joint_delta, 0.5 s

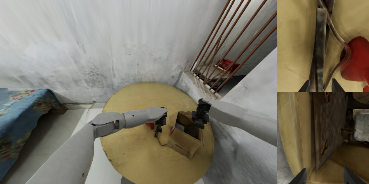R joints -51 -73 72 105 24 25 88, 460 -424 208, -14 -22 -97, 49 83 -26, 44. L joints 58 12 -91 -76 -41 -36 71, 505 -136 75, 0 0 -100, 29 96 0, 25. Torso joints -240. Base. Camera 156 62 817, 74 0 -67, 0 -100 0

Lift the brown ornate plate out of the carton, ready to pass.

R477501546493505498479499 L493496500512489497492499 B500500500
